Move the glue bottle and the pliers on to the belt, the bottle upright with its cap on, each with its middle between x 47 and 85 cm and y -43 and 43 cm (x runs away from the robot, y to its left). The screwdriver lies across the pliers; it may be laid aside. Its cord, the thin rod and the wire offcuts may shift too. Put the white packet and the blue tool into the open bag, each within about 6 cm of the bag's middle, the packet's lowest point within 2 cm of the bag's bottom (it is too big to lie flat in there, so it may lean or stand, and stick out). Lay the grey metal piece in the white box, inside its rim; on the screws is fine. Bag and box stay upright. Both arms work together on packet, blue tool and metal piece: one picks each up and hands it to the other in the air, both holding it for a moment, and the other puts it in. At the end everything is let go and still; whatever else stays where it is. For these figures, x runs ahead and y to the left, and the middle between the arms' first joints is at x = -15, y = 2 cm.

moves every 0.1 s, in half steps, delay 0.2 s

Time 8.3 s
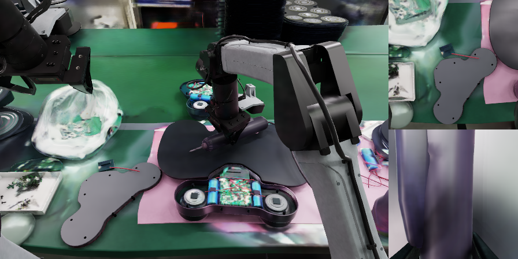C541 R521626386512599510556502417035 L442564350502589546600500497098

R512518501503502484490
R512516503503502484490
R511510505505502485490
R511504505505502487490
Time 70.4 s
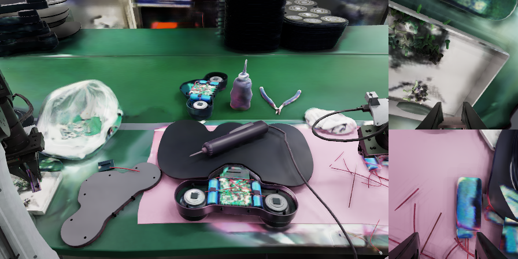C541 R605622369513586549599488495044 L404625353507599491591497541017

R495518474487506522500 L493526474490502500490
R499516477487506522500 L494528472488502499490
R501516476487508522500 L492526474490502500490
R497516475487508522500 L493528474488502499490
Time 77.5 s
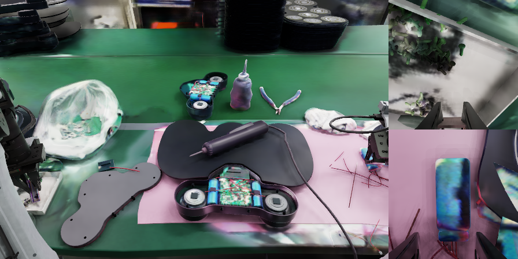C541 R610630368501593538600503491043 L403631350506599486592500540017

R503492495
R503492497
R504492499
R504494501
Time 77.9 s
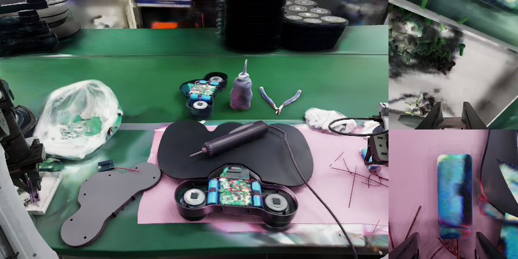C541 R610630367501592538600502491043 L403631350506599486592500540017

R504496501
hold
hold
hold
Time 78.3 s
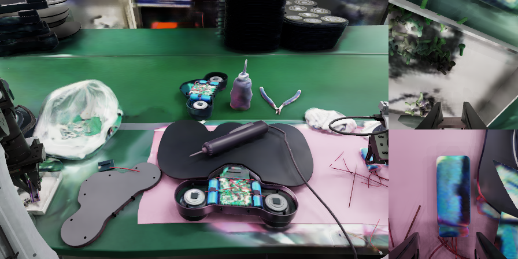C541 R610630367502592539600501491043 L403632350506599486592500540017

hold
R502502509
R503506513
R504508519
R505512526
R503514523
R503518521
R502528517
R501534515
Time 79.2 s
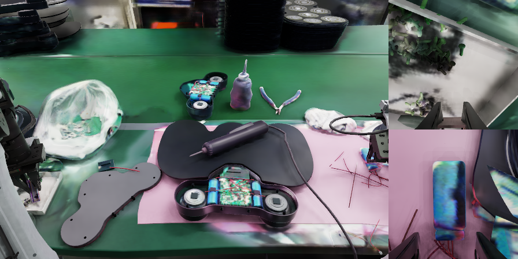C541 R611629368504592540600500491043 L403631350506599486592500540017

R499540512
R498542510
R496542507495500505500
R495548503495500505500
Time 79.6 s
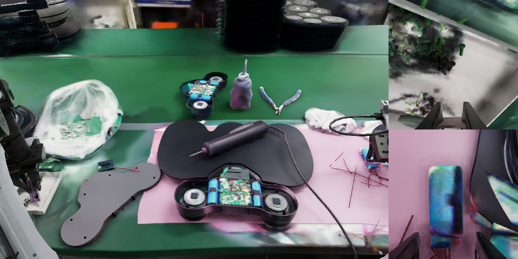C541 R612630369504591541600499491043 L403631350506599486592500540017

R492550500495500505500
R490548500492500507500
R487548495490500508500
R487548493490500508500
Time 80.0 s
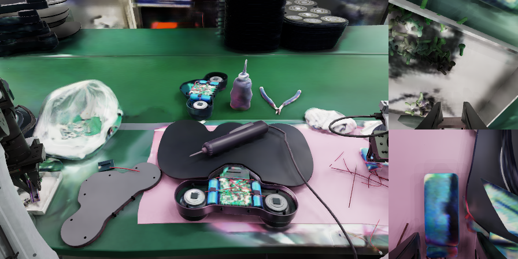C541 R613631371506590543600498491043 L403632350506599486592500540017

R487548493490500508500
R486548491490500508500
R486548491488500510500
R484548488488500510500
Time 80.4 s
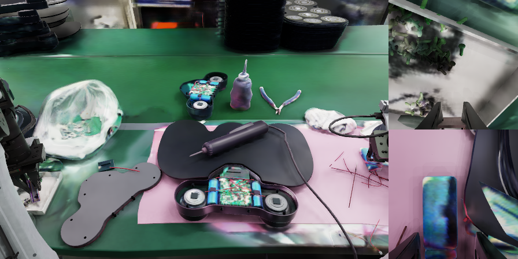C541 R613631371506590544600497491043 L403631350506599486592500540017

R483548484488500510500
R481548484485500511500
R480546481485500511500
R480546479485500511500
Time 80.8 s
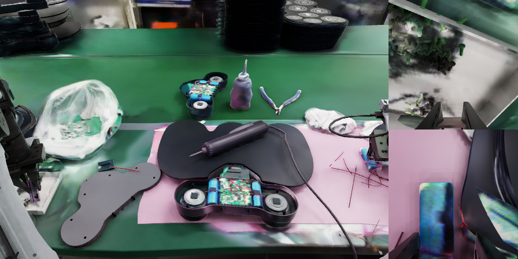C541 R614631372507589545600497491043 L403631350506599486592500540017

R480548479485500511500
R480548479485500511500
R480548479485500511500
R480546479483500511500
R480546479483500511500
R480546479483500511500
R487522487492500507500
R495496495500500500500
R489464495
R484430497
R480422498497516503500
R479414503497532503500
R484424509499544504500
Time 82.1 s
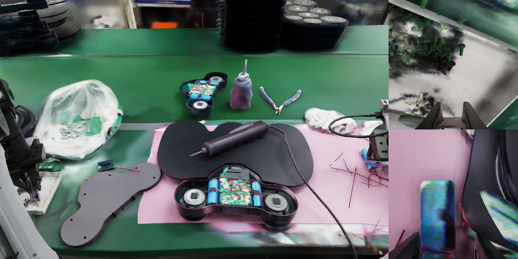C541 R613630372507590544600497491043 L403631350506599486592500540017

R487440505499552504500
R492452498497558505500
R496454499497562505500
R497450503499562504500
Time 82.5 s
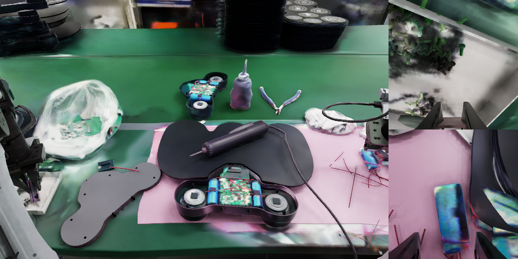C541 R610625373512591539597498474043 L403631350506599486592500540017

R499452504499562504500
R496460499497562503500
R495468497497564505500
R495480495495564503500
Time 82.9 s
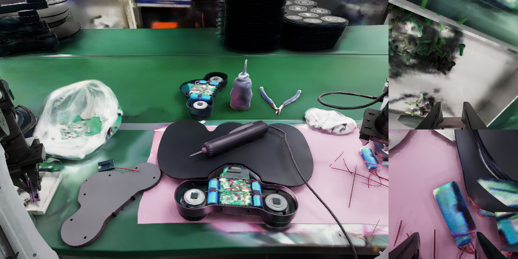C541 R609621374520592534587500450043 L403631350506599486592500540017

R495492493495564503500
R498500491496564499500
R500502492497564497500
R501500494499564494540
